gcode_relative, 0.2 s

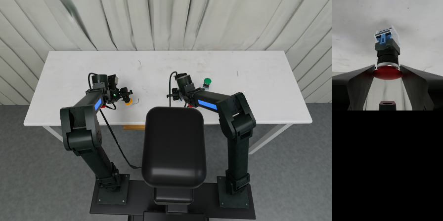R 465 -39 105, 63 13 -76, -20 98 0, 39. L 413 250 135, 55 -30 -78, 0 93 -37, 42. Camera -125 40 974, 48 0 -88, 2 -100 2

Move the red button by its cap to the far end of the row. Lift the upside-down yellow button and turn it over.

T1 G91 G1 X12.8 Y25.0 Z-0.1 A-0.3 B0.0 C3.2 S0.0
T2 G91 G1 X3.8 Y-1.0 Z8.0 A-5.6 B0.8 C0.8 S0.0
